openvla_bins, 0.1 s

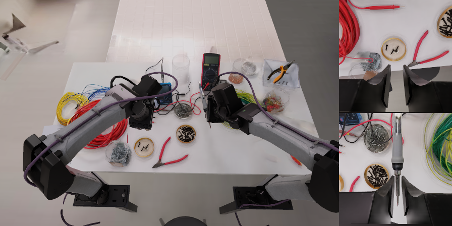R 160 7 827, -22 -18 96, 97 -2 22, 13. L -97 53 771, 7 21 98, 99 14 -10, 23. Camera 843, -2 -49 -87

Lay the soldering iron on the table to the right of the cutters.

133 130 126 128 126 123 1 128 128 128 128 128 128 67
